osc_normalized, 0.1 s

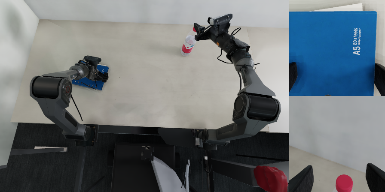R 497 -241 290, 85 42 -31, 45 -89 1, 65. L 335 300 24, 29 7 -95, -17 -98 -12, 99. Camera -41 15 878, 29 0 -96, 3 -100 1

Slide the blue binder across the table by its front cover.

[0.002, -0.001, 0.000, 0.000, 0.000, 0.000, -0.33, -0.003, -0.007, 0.046, 0.000, 0.000, 0.000, -1.00]
